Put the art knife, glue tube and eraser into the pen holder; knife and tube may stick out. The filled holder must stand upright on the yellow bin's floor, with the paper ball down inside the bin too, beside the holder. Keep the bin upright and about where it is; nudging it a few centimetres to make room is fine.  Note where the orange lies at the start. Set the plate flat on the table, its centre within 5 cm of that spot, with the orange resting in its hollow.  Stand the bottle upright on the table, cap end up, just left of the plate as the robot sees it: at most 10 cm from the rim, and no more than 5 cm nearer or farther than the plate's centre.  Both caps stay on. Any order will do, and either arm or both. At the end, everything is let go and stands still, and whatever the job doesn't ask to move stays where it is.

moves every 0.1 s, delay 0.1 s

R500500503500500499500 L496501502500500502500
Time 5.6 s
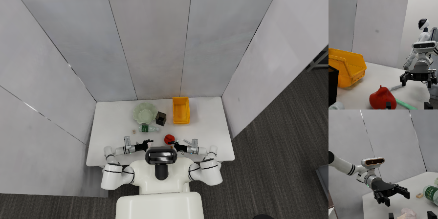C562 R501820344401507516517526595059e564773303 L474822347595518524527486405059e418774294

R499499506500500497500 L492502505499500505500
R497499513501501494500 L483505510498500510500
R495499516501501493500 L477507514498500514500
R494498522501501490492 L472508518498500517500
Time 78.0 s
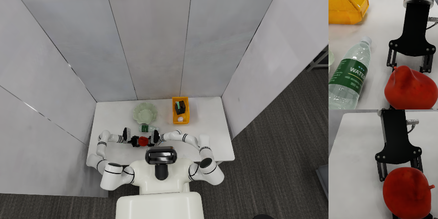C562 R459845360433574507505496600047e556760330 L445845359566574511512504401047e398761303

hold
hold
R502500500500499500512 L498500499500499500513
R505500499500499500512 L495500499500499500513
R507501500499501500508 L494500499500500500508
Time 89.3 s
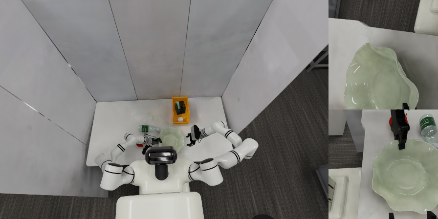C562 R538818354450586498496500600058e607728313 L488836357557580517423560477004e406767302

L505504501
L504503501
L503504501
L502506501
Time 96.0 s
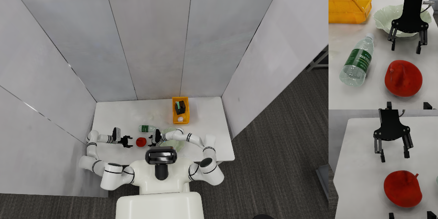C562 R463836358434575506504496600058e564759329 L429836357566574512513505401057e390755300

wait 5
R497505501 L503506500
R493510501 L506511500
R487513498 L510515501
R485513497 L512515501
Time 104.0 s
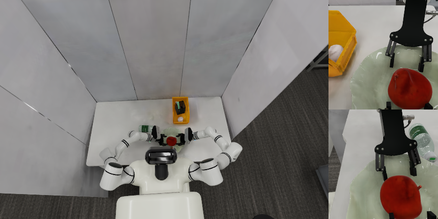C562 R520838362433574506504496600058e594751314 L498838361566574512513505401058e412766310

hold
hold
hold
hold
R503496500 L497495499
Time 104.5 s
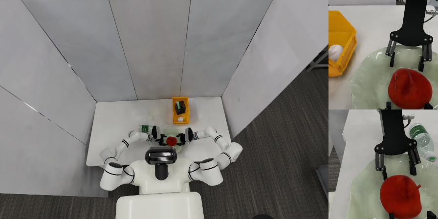C562 R520838362433574506505496600058e595750313 L498838361566574512513505401058e411765310

R506492499 L494490499
R512483499 L486481498
R517476499 L479473498
R522472500 L477477503501500503500
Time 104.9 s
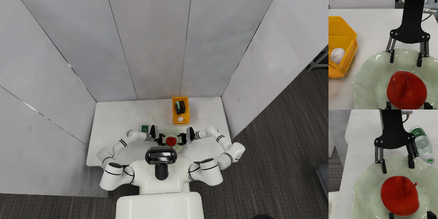C562 R524831361433574506504496600058e599747312 L494830360566574512513505401058e407763310

R523471498 L477484507502500506500
R517479499 L485489507502501505500
R517479499 L486496514504501508500
R519473498 L484501520505502512500
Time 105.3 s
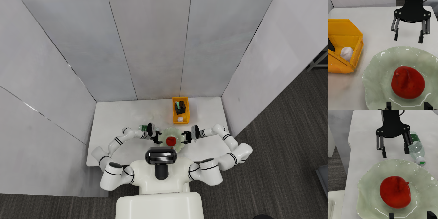C562 R531821360433574506504496600058e604740309 L487825363559579514512508401058e402759312

R515480500 L489501516505502510500
R507494499 L487505518505502512494
L483508523506503516494
L490504518504502510500
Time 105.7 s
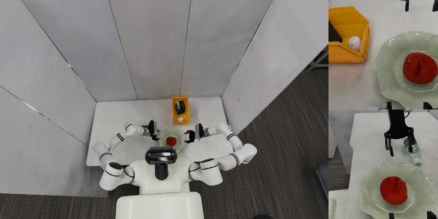C562 R535817360433574506505496600058e606736308 L481827372544588519507518402054e405755319

L492503514503502509500
L489506515503502511500
L490504517504502511500
L494503509502501507500
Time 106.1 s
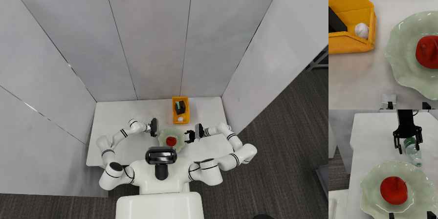C562 R535817360433574506505496600058e606736308 L476829378532592522502523403053e409751325

L496502507501501505494
L495503508501501506494
L495503508501501505500e510500504
L497502506501501504500e508502502
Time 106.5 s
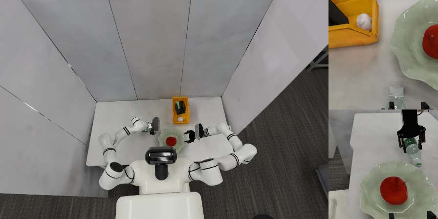C562 R535817360433574506505496600058e606736308 L474829381525594523498524403048e412749329

L497502505501500504500
L498501505501501503500
L497502505501501503500
L496503504501500504500
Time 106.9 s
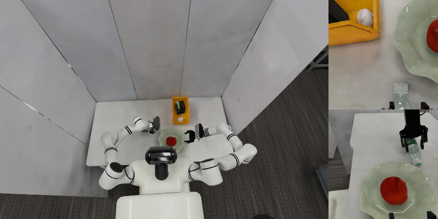C562 R535817360433574506505496600058e606736308 L473830384521595525496526403048e415749330

L498502502
hold
hold
hold
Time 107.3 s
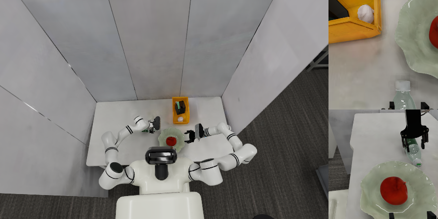C562 R535817360433574506505496600058e606736308 L472830384519595525496526404048e417749330

hold
L507506501
L513511502
L518515503
L516515503
L513513502
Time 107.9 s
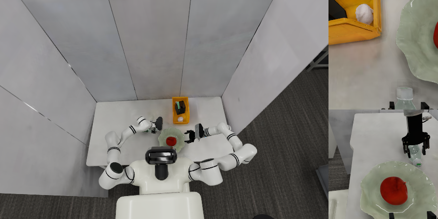C562 R535817360433574506505496600058e606736308 L477836386518595525496526403048e421751331

L510509502
L506508502
L504508502
L503507502
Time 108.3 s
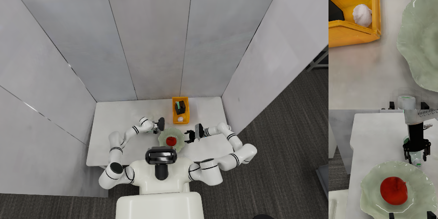C562 R535817360433574506505496600058e606736308 L480840386518595525496526403048e425752331

L503506502
L503506502
L503506501
L503505501
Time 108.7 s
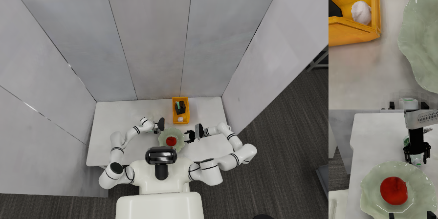C562 R535817360433574506505496600058e606736308 L480843387518595525496526404048e427752331

L502503501500500500460e502496503
L501501500500500500460e501496503
L501499502500500500467
L500499502500500500470
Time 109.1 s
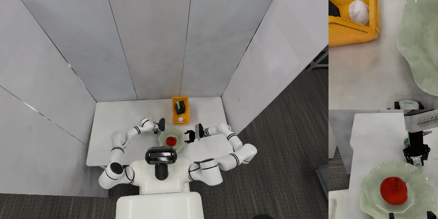C562 R535817360433574506505496600058e606736308 L481844387518595524496525403031e428752332

L500499501500500499470
L501499501500500499470
hold
hold
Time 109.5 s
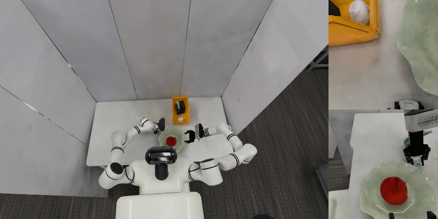C562 R535817360433574506505496600058e606736308 L481843387518595524496525403031e426752331

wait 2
L500497500501500498490
L499494500502500496490
L496488501504499491490
L493484502505499487490
L488482503506498484490
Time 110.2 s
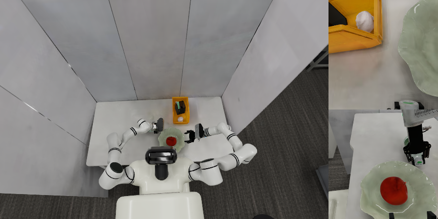C562 R535817360433574506505496600058e606736308 L481838387531591529499531405031e418754327

L486480502506497483490
L485480501505496483490
L485481501505496483490
L484481501505496483490
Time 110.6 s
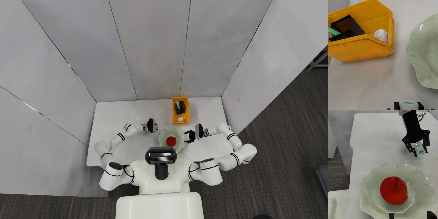C562 R535817360433574506505496600058e606736308 L477829388551577538510539408031e403757315

L484481501505495482490
L483481502505494481490
L482482502504493481490
L482483501502492481490
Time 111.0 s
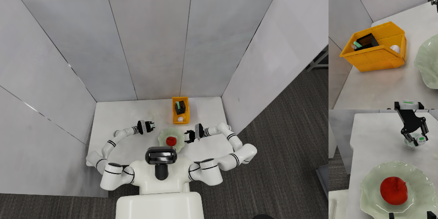C562 R535817360433574506505496600058e606736308 L470821389566558548525544414031e397761301

L486483498502493480490
L490484494502494480490
L492485491502494480490
L497486486502494480490
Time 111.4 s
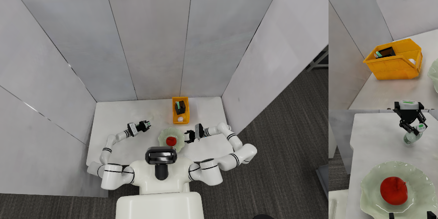C562 R535817360433574506505496600058e606736308 L463815388573537557543540419031e401767290

L499486483501494480490
L502486480501494480490
L502486479502493481490
L505487476502493481490
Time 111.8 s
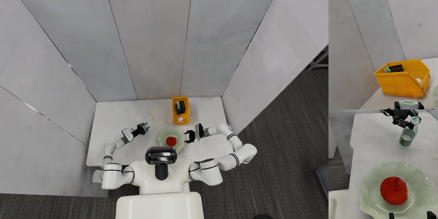C562 R535817360433574506505496600058e606736308 L462810381574515566560530426031e409772280

L506486475501493480490
L508486474501493480490
L508487476501494483490
L506490484501496488490e509501488
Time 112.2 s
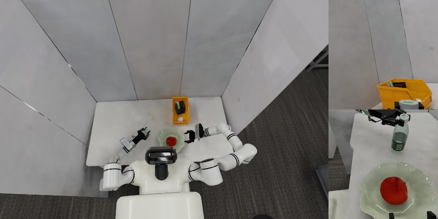C562 R535817360433574506505496600058e606736308 L465807371568497573573514433031e418775272

L504492487501496490490e505500492
L504495486500497490490
L505496486501497491490
L506493489502498493490
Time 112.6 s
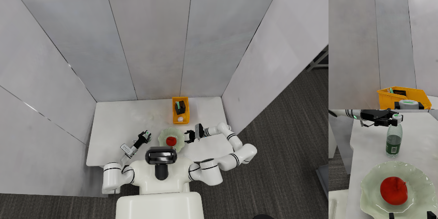C562 R535817360433574506505496600058e606736308 L466807365563489577577506437031e422775269

L504493493501499495490
L502496496501499496490e496499501
L502499496501500496490e494500504
L501500496501500497490
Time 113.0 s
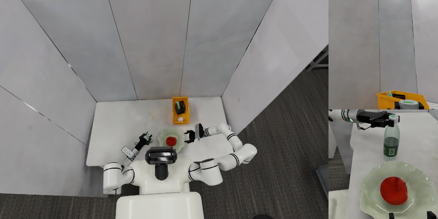C562 R535817360433574506505496600058e606736308 L467807363561486578579502438031e423775269

L502498496502499497490
L503498496501499496490
L503498497
L502498499e495500504
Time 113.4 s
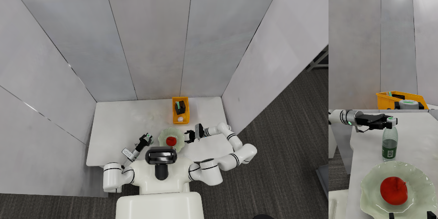C562 R535817360433574506505496600058e606736308 L467808362560484578580500439031e423776271

L501498499e494499503
L500498499
L500498499
L501498499
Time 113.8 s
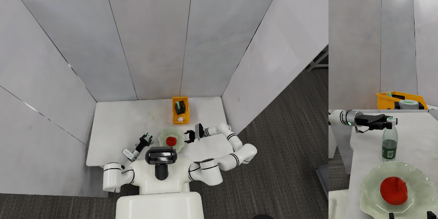C562 R535817360433574506505496600058e606736308 L467808362560484578579500439031e422775271

L500498499
L500498499
hold
hold
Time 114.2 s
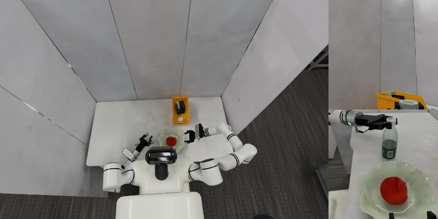C562 R535817360433574506505496600058e606736308 L467808362560484578579500439031e422775271

hold
L500498500501500500524
L500498500501500500524
L499500499500500500520
L499503499499500501505
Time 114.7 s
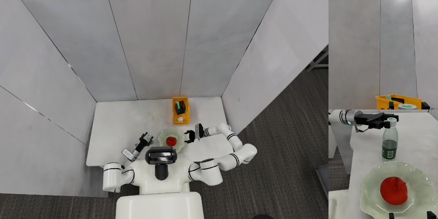C562 R535817360433574506505496600058e606736308 L467806362560482578579500439053e422775270

L494498493
L490494487e486493482
L484492482e483490476
L480490480
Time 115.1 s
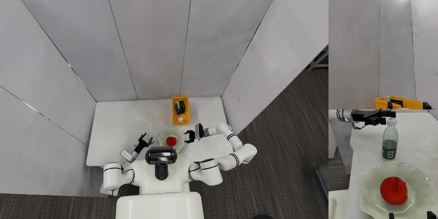C562 R535817360433574506505496600058e606736308 L464802357560481577579500439054e419773265

L481491480
L485493481
L492498489
L498502496
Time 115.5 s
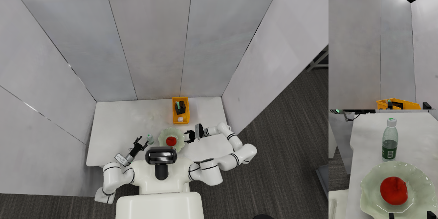C562 R535817360433574506505496600058e606736308 L458798350560482578579500439054e415770257

L500503500
L500503500
L500503500
L500502500
hold
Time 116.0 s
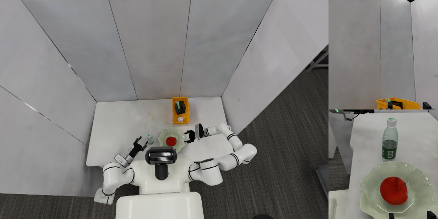C562 R535817360433574506505496600058e606736308 L458798350560483578579500439054e415769257

hold
hold
hold
hold
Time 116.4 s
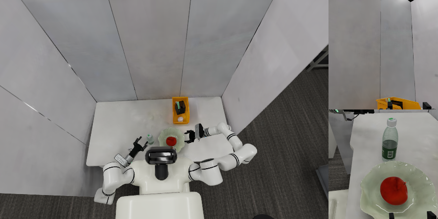C562 R535817360433574506505496600058e606736308 L458799350560483578579500439054e415769256

hold
hold
hold
hold
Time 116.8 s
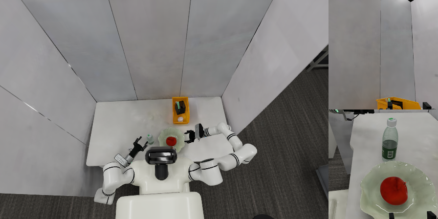C562 R535817360433574506505496600058e606736308 L458799350560483578579500439054e415769256

hold
hold
hold
hold
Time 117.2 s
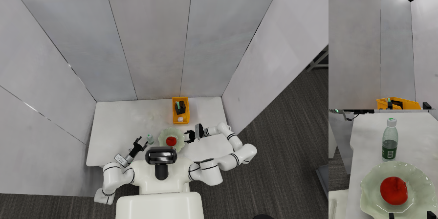C562 R535817360433574506505496600058e606736308 L458799350560483578579500439054e415769256

done
